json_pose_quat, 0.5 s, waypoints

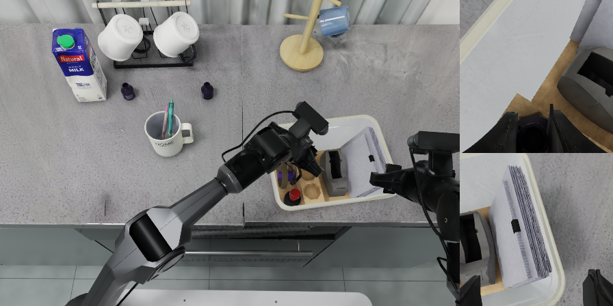R 269 -321 222, 61 -6 -79, -8 -100 1, 60. L 379 -167 96, 41 -49 -77, -76 -65 0, 17. Camera -3 8 849, 44 0 -90, 1 -100 1
{"right": {"position": [0.269, -0.321, 0.222], "rotation": [0.019, 0.945, -0.036, 0.326], "gripper": 0.060}, "left": {"position": [0.379, -0.167, 0.096], "rotation": [0.143, 0.855, -0.393, 0.307], "gripper": 0.017}}

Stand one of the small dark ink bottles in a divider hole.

{"right": {"rotation": [0.019, 0.945, -0.037, 0.326], "gripper": 0.059}, "left": {"position": [0.378, -0.166, 0.096], "rotation": [0.143, 0.855, -0.394, 0.305], "gripper": 0.029}}
